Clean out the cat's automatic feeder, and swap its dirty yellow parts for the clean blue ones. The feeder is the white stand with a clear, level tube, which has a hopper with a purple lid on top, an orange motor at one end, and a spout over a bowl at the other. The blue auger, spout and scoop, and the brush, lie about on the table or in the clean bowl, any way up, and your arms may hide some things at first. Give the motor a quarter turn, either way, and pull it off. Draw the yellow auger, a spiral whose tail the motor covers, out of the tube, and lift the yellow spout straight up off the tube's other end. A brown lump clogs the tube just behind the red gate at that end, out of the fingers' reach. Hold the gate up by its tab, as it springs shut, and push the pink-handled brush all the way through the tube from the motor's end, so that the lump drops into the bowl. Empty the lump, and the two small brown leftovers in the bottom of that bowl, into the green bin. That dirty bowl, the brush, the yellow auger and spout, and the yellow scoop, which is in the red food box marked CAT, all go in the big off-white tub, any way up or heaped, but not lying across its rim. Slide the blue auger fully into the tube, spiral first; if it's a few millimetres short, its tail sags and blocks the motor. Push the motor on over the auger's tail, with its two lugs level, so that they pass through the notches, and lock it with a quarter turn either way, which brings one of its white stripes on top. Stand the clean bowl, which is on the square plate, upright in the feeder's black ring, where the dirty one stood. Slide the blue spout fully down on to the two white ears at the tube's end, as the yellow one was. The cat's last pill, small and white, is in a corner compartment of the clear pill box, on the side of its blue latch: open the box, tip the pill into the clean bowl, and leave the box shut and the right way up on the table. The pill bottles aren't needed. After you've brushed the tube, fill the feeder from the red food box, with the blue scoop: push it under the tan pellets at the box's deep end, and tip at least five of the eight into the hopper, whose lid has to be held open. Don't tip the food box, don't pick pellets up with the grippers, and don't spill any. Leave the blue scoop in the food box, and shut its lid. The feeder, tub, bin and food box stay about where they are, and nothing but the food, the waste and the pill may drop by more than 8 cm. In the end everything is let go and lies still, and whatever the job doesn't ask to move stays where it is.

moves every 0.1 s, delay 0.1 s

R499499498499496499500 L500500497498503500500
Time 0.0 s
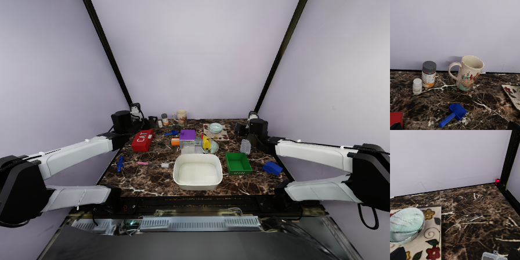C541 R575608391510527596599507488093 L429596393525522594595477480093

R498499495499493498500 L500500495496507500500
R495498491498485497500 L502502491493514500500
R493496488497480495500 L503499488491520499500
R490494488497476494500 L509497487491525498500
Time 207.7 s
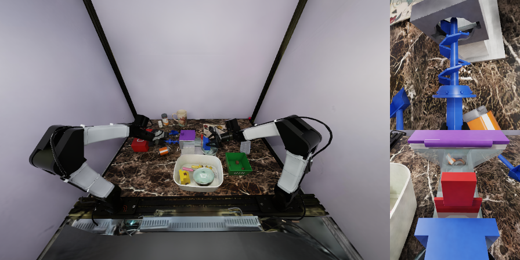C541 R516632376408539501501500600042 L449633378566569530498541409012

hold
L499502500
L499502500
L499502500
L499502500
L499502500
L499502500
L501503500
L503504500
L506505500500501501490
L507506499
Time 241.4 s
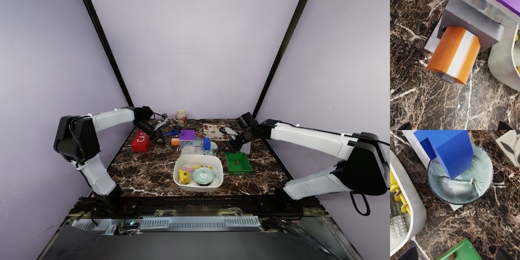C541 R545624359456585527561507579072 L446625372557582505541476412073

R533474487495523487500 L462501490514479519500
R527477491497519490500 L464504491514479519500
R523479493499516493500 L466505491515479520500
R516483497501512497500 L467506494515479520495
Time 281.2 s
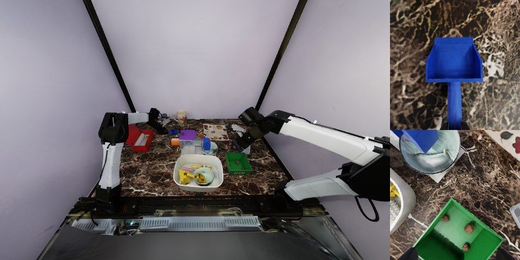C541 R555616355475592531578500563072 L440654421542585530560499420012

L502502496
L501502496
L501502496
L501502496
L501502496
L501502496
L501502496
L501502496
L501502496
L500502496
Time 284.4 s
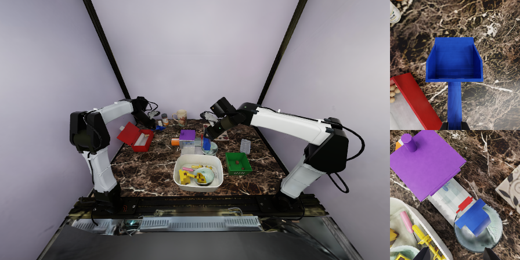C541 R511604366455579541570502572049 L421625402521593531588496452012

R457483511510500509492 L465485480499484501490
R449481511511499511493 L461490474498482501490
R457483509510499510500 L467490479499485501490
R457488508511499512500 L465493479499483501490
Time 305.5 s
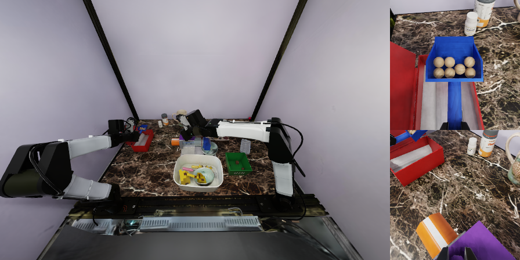C541 R476613380438557554565500576016 L402628389511561579599500486012

R502492499500500508500 L522487475493514501490
R503489499500500512500 L526481473495514501490
R503487498500500514500 L529480472496514501490
R503488498500500514500 L528485474495513500490
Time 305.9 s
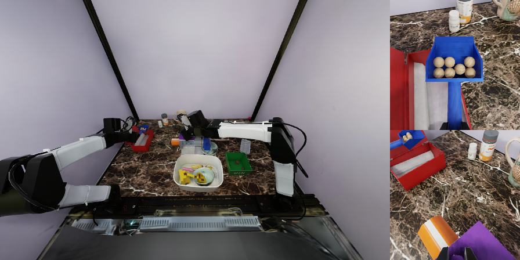C541 R477611380433550554565506576016 L407622382519562576597501475012

R503487497500499515500 L530483472495514500490
R504487497499499516500 L530483471495513500490
R504488498499499515500 L528486474495512501490
R504487497499499515500 L531485471495513501490
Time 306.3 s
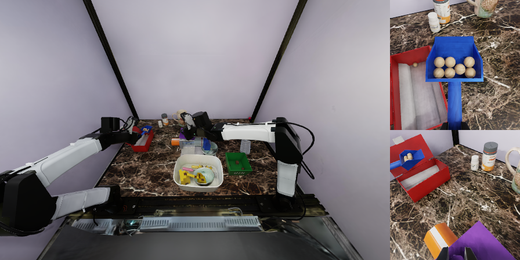C541 R477609379427541555564513576016 L414618375526562574594501466012

R505487497499499516500 L531485470495512501490
R504488497499499515500 L527488473495511501490
R505488497499499516500 L528487471495511501490
R506488497499499517500 L527486470495510501490
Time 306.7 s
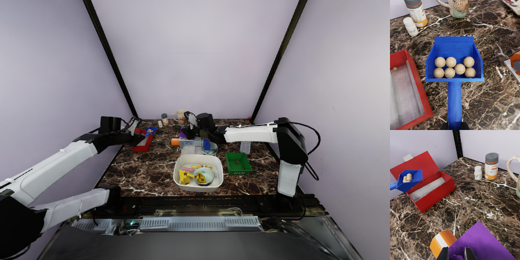C541 R478606379423532555562521576016 L422613368535563570589501455012

R506489497499499516500 L525488474495509501490
R506488497499499516500 L528487473495510501490
R507489497499499517500 L527488473495508502490
R506490497499499515500 L523491477495507502490
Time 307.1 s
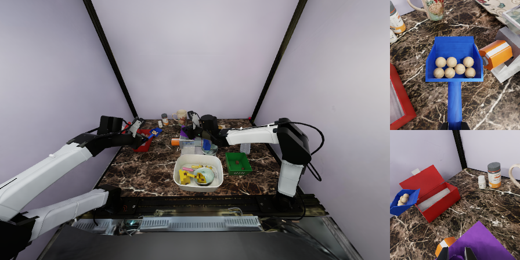C541 R480604379419521555559529576016 L431609360543563564583501444012

R507489497499498517500 L527490476496509502490
R508490497499498517500 L527490478496509503490
R508490497499498516500 L523491482496507503490
R509490497499498518500 L530492486496511503490
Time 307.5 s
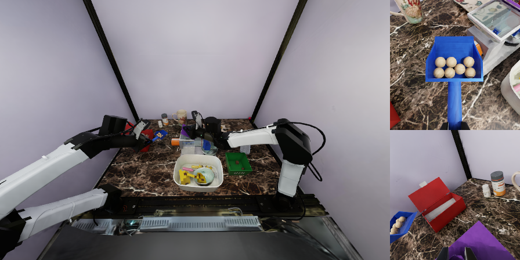C541 R482602379417509555554536576016 L442606352552563557574501432012

R510490497499498519500 L532497493496513503490
R512489497499498522500 L533502503495511505490
R512490497500498523500 L534502509495511505490
R513491497501497523500 L530501514496507505490
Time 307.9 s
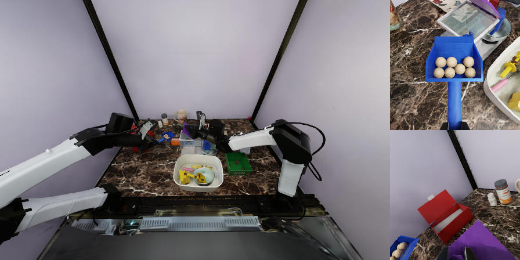C541 R485599379417496556548546574016 L450607352555568548566500425012

R512492497502497523500 L526497516498505504490
R509494498502497518500 L520493511500503502490
R507495498502497515500 L518493511500502502490
R505497498502497513500 L515495511500501503490
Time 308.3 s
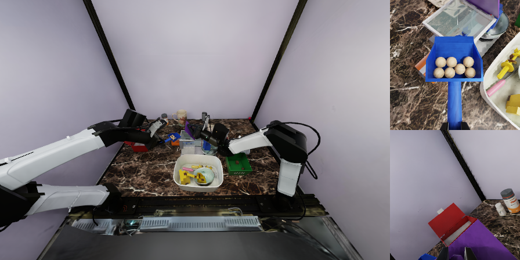C541 R488597379419484556541553574016 L455608355555571544563499423012

R504497498502497512500 L515495512500500503490
R504497498502497510500 L513497511499500503490
R503498498502498508500 L511498509
R502498498501498507500 L511497510500499503490
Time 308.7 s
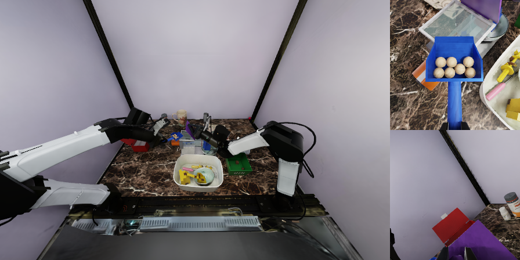C541 R489597379420479556537555575016 L458608357554573543563499422012

R502498498501498506500 L511497510500499503490
R501498498501498506500 L512497510499499503490
R501499499501498505500 L510498509
R501499498501498505500 L508498506
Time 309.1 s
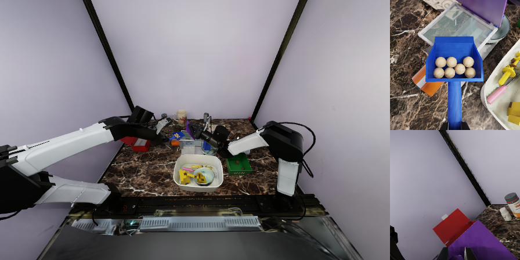C541 R489597379420479556537555575016 L461608359553573542563500422012

R501498498501498505500 L506498504
R501499498501498505500 L505497503
R501498498501498505500 L505497503
R501498498501498505500 L505498503
R501499498501498505500 L504498503
R501498499501498505500 L504498503
R501499498501498505500 L504498503
R501499498501498505500 L504498503
R501499498501498505500 L504498503
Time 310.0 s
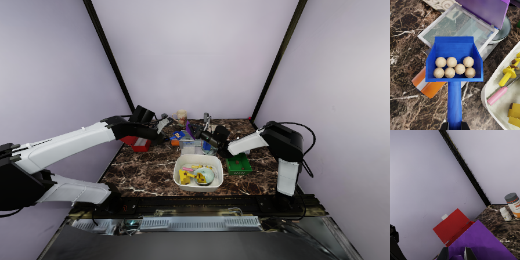C541 R489597379420479556537555575016 L461608360553574542563500422012

R501498498501498505500 L504498503
R501498499501498505500 L502500501
R501498499501498505500
R501499498501498505500 L498503498
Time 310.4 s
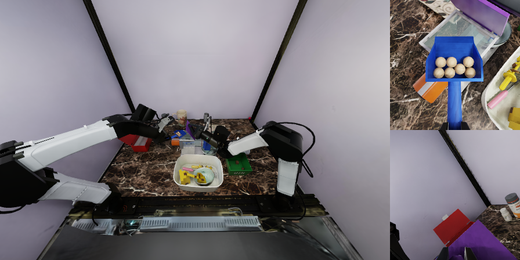C541 R489597379420478556537555575016 L462607361552573543563500423012

R501499499501498505500 L498503498
R501499499501498504500 L499502498
R500499499501498504500 L498503498
R500499499501498503500 L498503498
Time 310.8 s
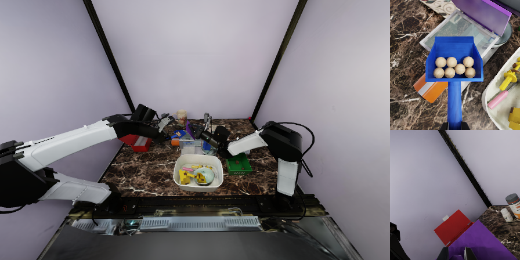C541 R489597379420477555536555575015 L462607361552573543563500423012

R500499499501498503500 L498503498
R500499498501498503500 L498503498
R500499499501498504500 L499503498
R500499499501498503500 L500502499497501503490
R500499499501498503500 L501501500496501505490
R500499499501498503500 L503499501495501507490
R500499499501498503500 L504500500494501508490
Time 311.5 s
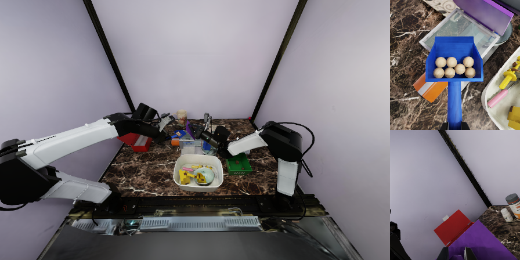C541 R489597379420477555536555575015 L463606362551576541563500423012

R500499498501498503500 L503501498493501510490
R500499499501498503500 L501503497492501511490
R500499499501498503500 L499503497491501511490
L498504497491500511490
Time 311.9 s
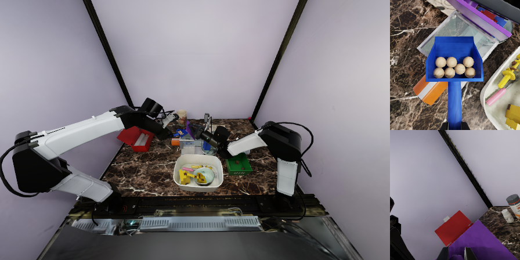C541 R489597379420476555535556575015 L466604363545581537563500422012

L498504496490500512490
L498504495490500512490
L497503495490500512490
L495504494490500512490
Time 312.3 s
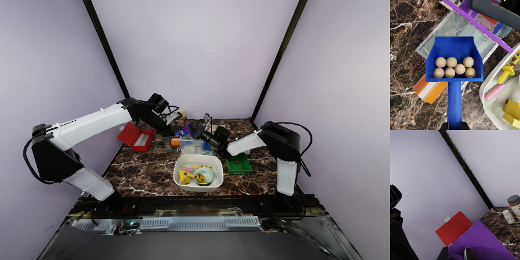C541 R489597379420475555534556576015 L468603364538587530562500422012

L494504494490500512490
L494504493490500513490
L494505493490500512490
L493505492491500511490
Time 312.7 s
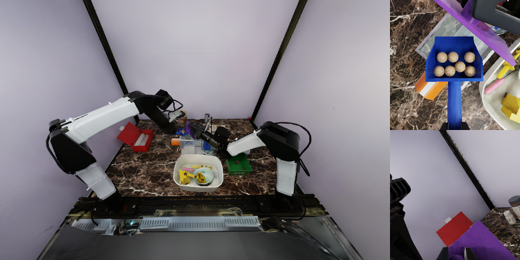C541 R489597379420474554534556576015 L469601365532591526562501422012

L492506491493500509490
L491506491494500507490
L492506491496500505490
L493505493496500504490
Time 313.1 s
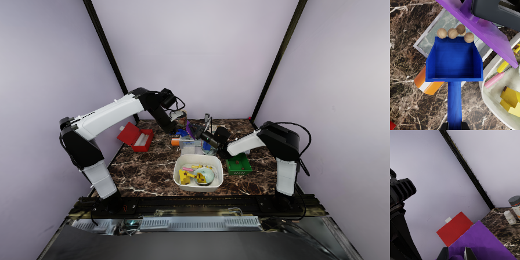C541 R489597379420474554533556576016 L468602365527594522562500422012

L495505494497500503490
L495505495497500503490
L496505495497500503490
L496505495497500503490
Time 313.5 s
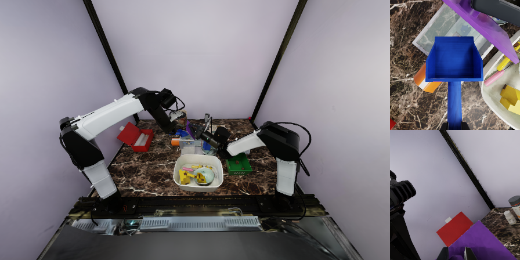C541 R489597379420474554533556576016 L468602364527594522562500422012

L496505495497500502490
L496504496498500502490
L496504496498500502490
L496504496498500502490
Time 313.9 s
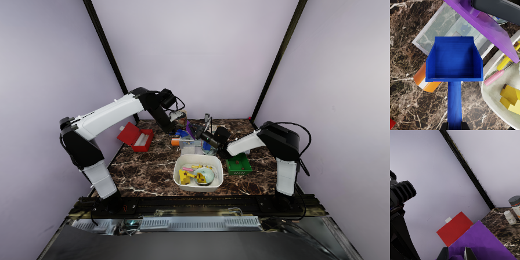C541 R489597379420474554533556576016 L468602364526594521562500422012

L496504496498500502490
L496504496498500502490
L496504496498500502490
L496504496498500502490
L497504496
L497503497
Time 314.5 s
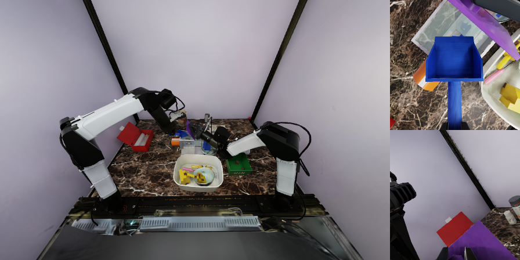C541 R489597379420474554533556576016 L467602364526594521562500422012

L498503498
L499503498
L499503499
L499503499
L499503499
L499503499
L499503499
L499503499
L499502499
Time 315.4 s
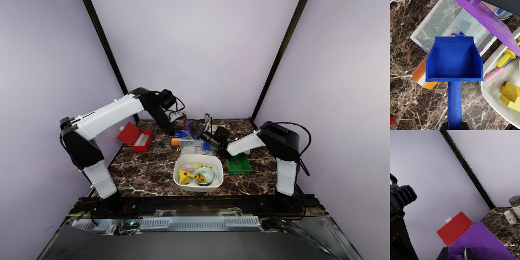C541 R489597379420474554533556576016 L467603363525595520562500422012

hold
hold
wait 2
L499500499503500497490
L497501498505500493490
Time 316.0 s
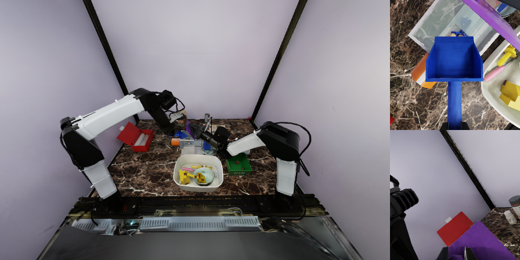C541 R489597379420474554533556576016 L467604363524595519562500422012

L495501496510500487490
L495496497516500480490
L495496495518501476490
L496495498519501474490
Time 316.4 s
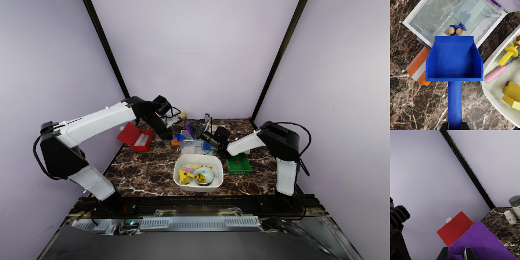C541 R489597379420474554533556576016 L461609357535589529563501422012

L492490496519501474490
L488485493520502474490
L491480495517502479490
L487475494513500483490
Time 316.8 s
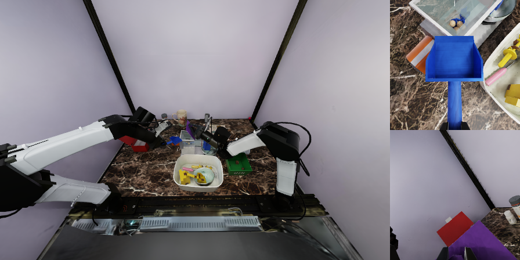C541 R489597379420474554533556576016 L454611352547579540565499424012

L485473494510498487490
L480481492506496491490
L471488498501491495490
L465494506496487498490
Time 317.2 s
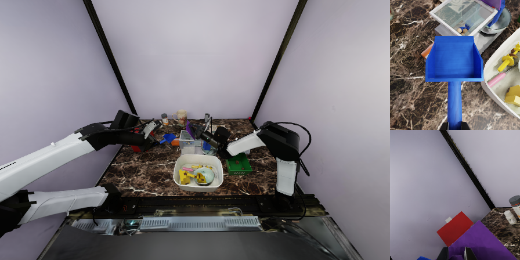C541 R489597379420474554533556576016 L446605350551570550570500428012

L470501510494487500490
R498500500500500497500 L471504516493488501490
R497501500500500495500 L474502520494489500490
R495502500500501493500 L469502527494488500490
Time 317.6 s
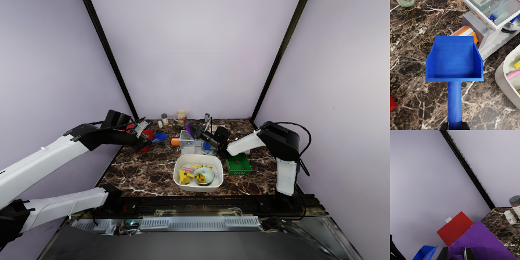C541 R489597379420474554533556576016 L436608353542575551579497439012

R495502501500501492500 L477497523497492500490
R494503501500501490500 L481494524499494499490
R493503502500501487500 L482493526500495499490
R492504502500502485500 L475496533499493499490
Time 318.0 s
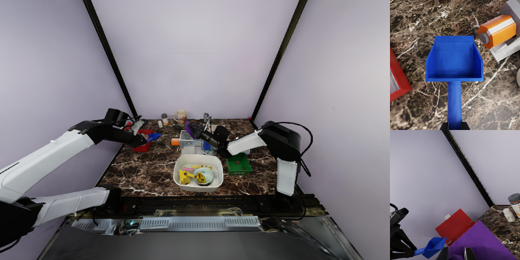C541 R488597379418478553535554576016 L427612359533580550587495451012

R493504501500502487500 L480495529500495499490
R494504501500502487500 L481496530501496500490
R494504501500502487500 L482496532502496500490
R493504501500502485500 L477497539502493500490
